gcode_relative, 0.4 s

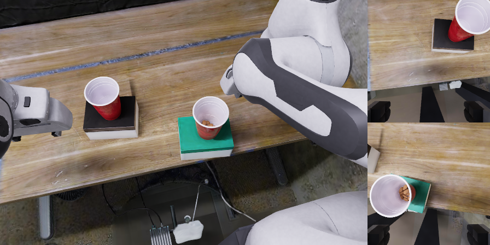R 337 -258 305, 6 9 -99, 12 -99 -8, 78. L 339 259 298, 5 -6 -100, -12 -99 5, 78. Camera -3 0 882, 45 -11 -89, -23 -97 0

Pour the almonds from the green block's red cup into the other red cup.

T1 G91 G1 X3.3 Y-7.7 Z-21.6 A6.9 B-8.4 C10.2 S78.0
T2 G91 G1 X25.1 Y-6.5 Z-26.3 A-6.7 B-6.7 C-11.8 S77.8
